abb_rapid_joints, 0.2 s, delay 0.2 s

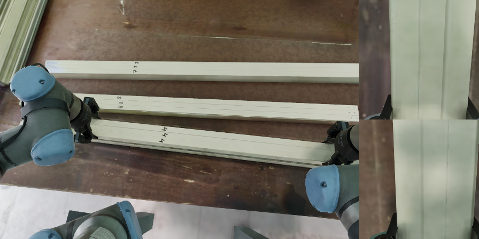R joints -80 -79 -141 -50 90 100, 337 -372 83, 0 0 -100, -100 0 0, 54. L joints -62 -78 -141 -51 90 -63, 339 328 84, 0 0 -100, 100 0 0, 54. Camera 164 -21 783, 31 11 -94, 13 -99 -8
T_ROB_R: MoveAbsJ [-79.7,-78.7,-140.8,-50.4,89.8,99.7], vmax, fine, tool0;
T_ROB_R: g_MoveTo 54.0;
T_ROB_L: MoveAbsJ [-62.2,-77.8,-141.3,-51.1,90.4,-62.9], vmax, fine, tool0;
T_ROB_L: g_MoveTo 54.1;

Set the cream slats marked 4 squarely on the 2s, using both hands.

T_ROB_R: MoveAbsJ [-79.6,-79.1,-141.4,-49.4,89.8,99.7], vmax, fine, tool0;
T_ROB_R: g_MoveTo 14.4;
T_ROB_L: MoveAbsJ [-62.1,-78.2,-141.8,-50.2,90.3,-62.8], vmax, fine, tool0;
T_ROB_L: g_MoveTo 13.3;
